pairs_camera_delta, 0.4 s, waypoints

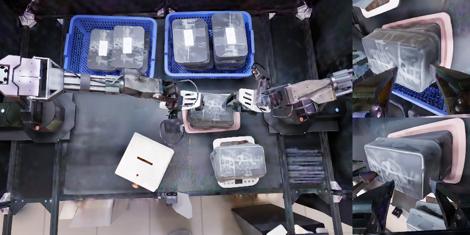R 190 -37 847, -56 11 82, 82 21 53, 57. L 67 -37 858, 54 23 81, -83 1 55, 56. Camera 952, 1 -20 -98

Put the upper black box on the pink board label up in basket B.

R: position x=-26 y=+1 z=-63 rotation rx=-0.4 ry=-1.5 rz=-0.3 grip=-3 | L: position x=-15 y=+3 z=-71 rotation rx=+0.2 ry=+2.3 rz=-0.3 grip=-2
